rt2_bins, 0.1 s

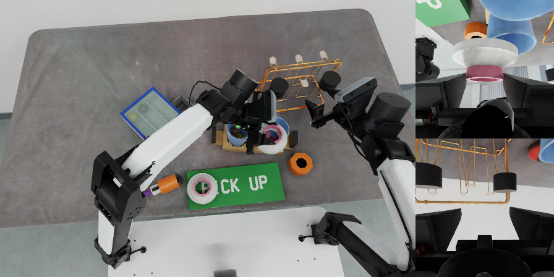R 352 -290 196, 83 34 -44, -37 93 2, 70. L 265 -154 171, -20 -76 -62, 97 -24 -1, 51. Camera 35 33 796, 35 -2 -94, -8 -100 -1

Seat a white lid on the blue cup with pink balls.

0 128 128 128 128 128 128 48 132 125 127 128 128 131 154
